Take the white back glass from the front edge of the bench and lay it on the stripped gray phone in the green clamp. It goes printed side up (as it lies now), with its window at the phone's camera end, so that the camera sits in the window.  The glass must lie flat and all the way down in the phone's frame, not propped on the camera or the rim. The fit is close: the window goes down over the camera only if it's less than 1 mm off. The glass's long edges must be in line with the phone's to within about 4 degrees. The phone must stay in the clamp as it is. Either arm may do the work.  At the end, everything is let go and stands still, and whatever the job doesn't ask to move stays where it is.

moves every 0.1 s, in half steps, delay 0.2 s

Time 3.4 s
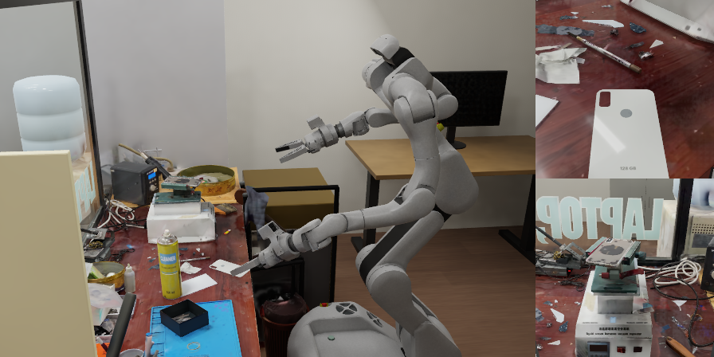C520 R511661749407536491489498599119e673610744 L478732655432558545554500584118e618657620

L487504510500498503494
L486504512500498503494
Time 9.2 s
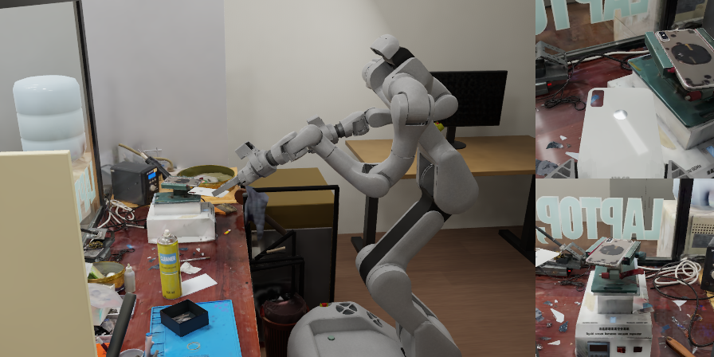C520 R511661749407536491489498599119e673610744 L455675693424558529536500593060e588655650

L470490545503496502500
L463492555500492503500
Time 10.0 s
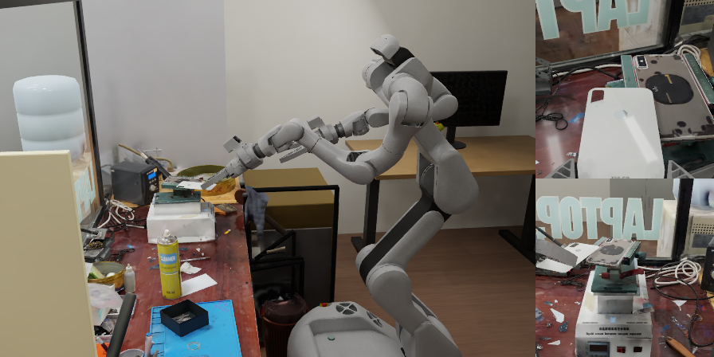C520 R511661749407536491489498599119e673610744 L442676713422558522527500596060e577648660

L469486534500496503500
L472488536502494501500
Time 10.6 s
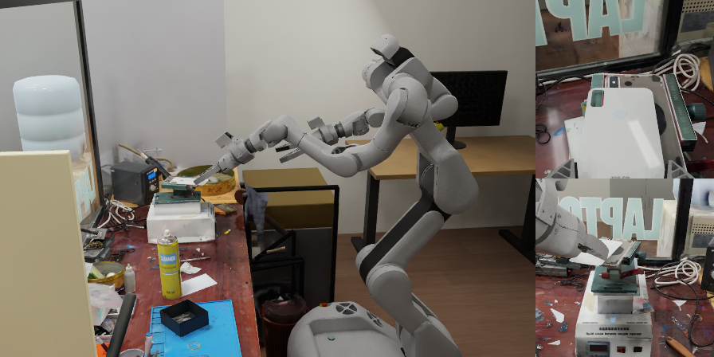C520 R511661749407536491489498599119e673610744 L433676725421558518522500597060e564640659

L486490515502498501500
L489492514
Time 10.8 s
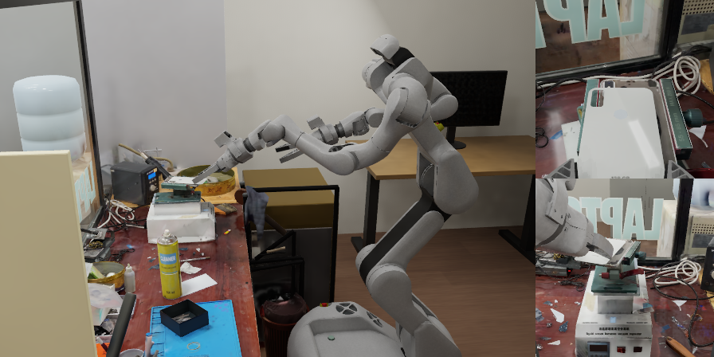C520 R511661749407536491489498599119e673610744 L432676727420558518522500598060e562639659

L490492513
L490492513503498502500e477486487
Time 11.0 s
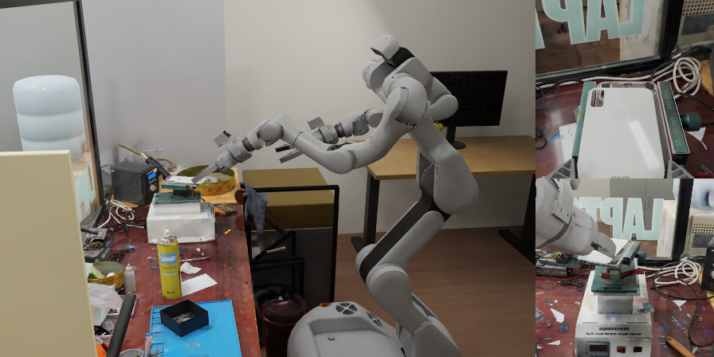C520 R511661749407536491489498599119e673610744 L431676728420558517521500598060e560637659

L490492513e474484485
L486494499
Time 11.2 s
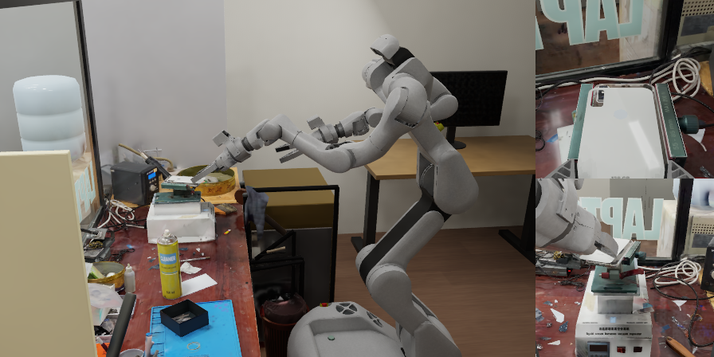C520 R511661749407536491489498599119e673610744 L431676730420558517521500598060e559636659

L491492498
L496494502
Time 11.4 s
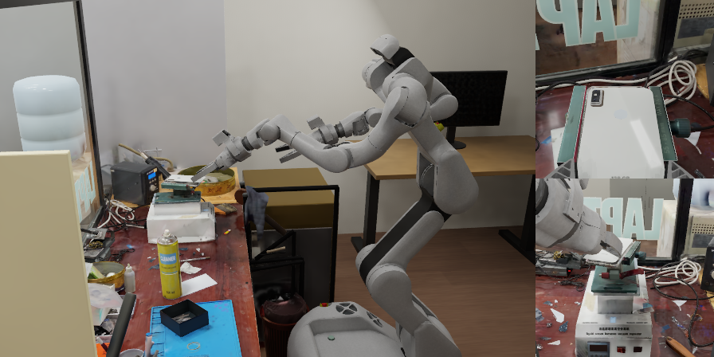C520 R511661749407536491489498599119e673610744 L430676731420557517521500598060e557635657

L498494503
L499494502
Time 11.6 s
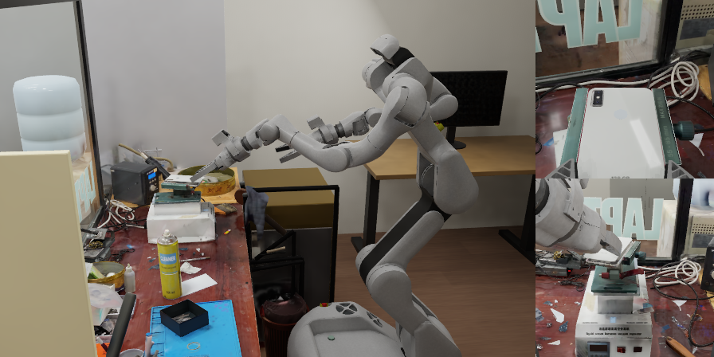C520 R511661749407536491489498599119e673610744 L429676730420557517521500598060e556635657

L499494502
L499496502
hold
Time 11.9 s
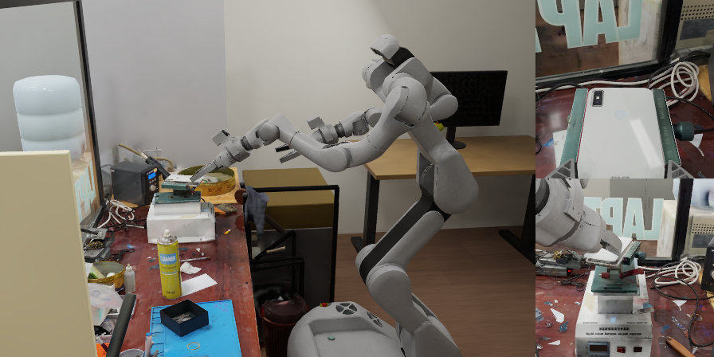C520 R511661749407536491489498599119e673610744 L429675730420557517521500598060e556635657

hold
hold
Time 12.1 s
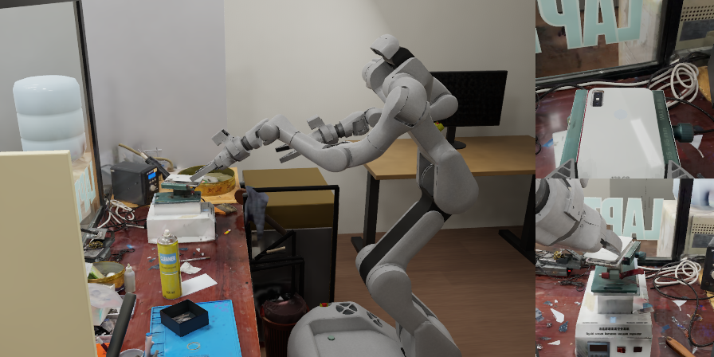C520 R511661749407536491489498599119e673610744 L429675730420557517520500598060e556635657

hold
L494504501500498500500
L489506501
L489508501
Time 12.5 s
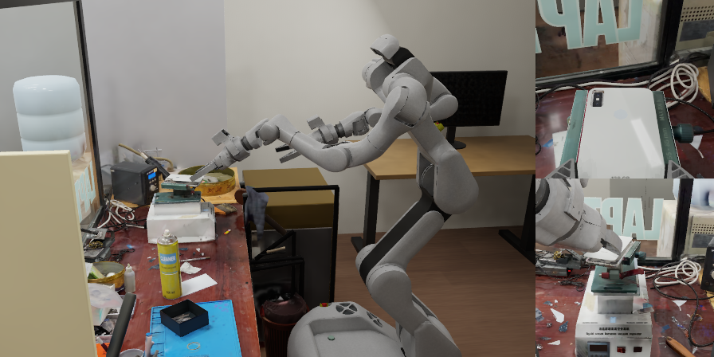C520 R511661749407536491489498599119e673610744 L429675731419557517520499598060e556635657

L489506501e475482483
L490504503e472480481
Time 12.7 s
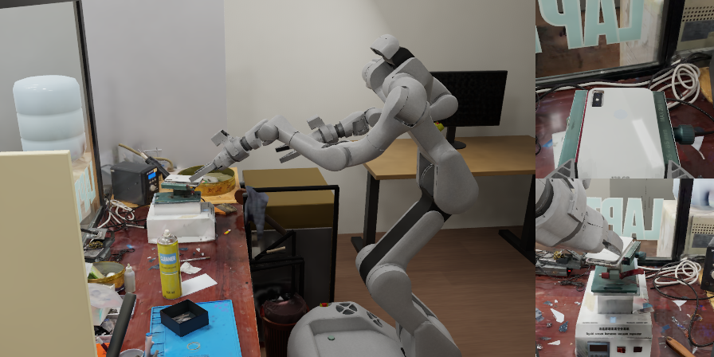C520 R511661749407536491489498599119e673610744 L428676731419557516520499598060e555634657

L485502486
L493502489
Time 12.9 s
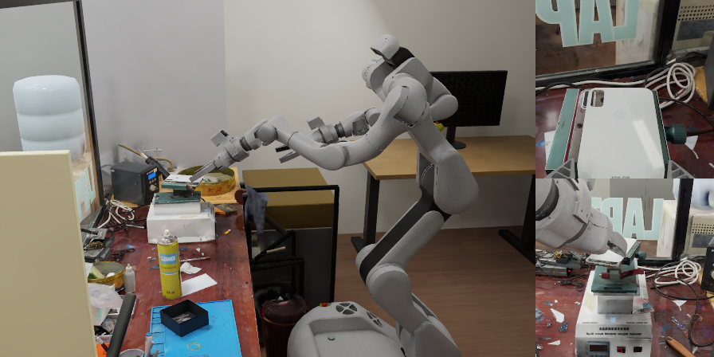C520 R511661749407536491489498599119e673610744 L428676733420557517520498598060e554632656

L498506496
L500504497e484488485
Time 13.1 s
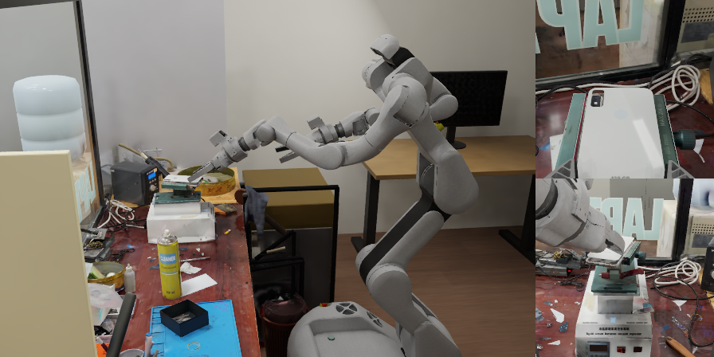C520 R511661749407536491489498599119e673610744 L426676731419557517519499598060e552631655

L501508498e481486482
L491506485
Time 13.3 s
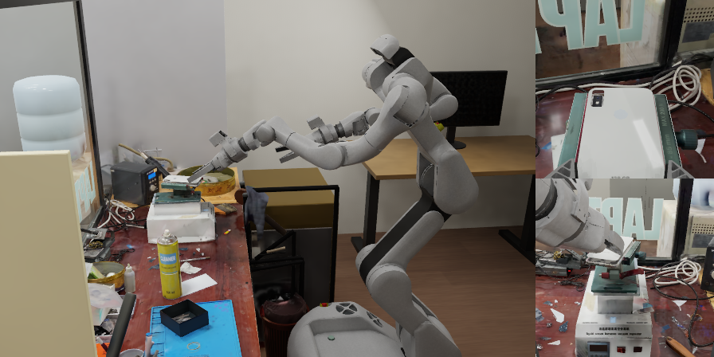C520 R511661749407536491489498599119e673610744 L427677732420557517520499598060e552631655

L495506491
L500504497
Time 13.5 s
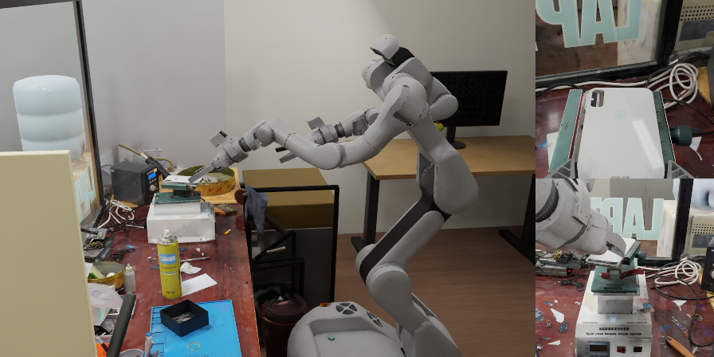C520 R511661749407536491489498599119e673610744 L427677732419557517520499598060e550630653

L498504499
L498504499
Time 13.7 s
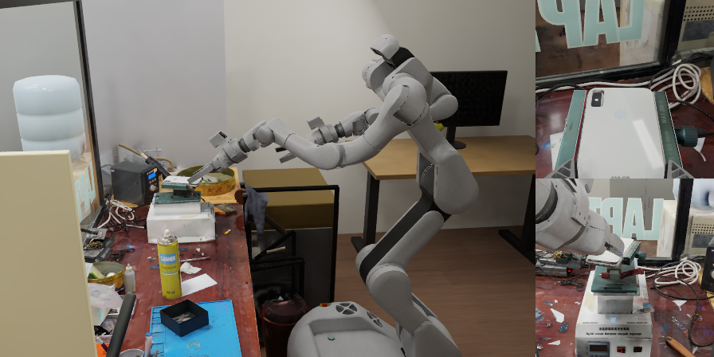C520 R511661749407536491489498599119e673610744 L426677731419557517519499598060e550630652

hold
hold
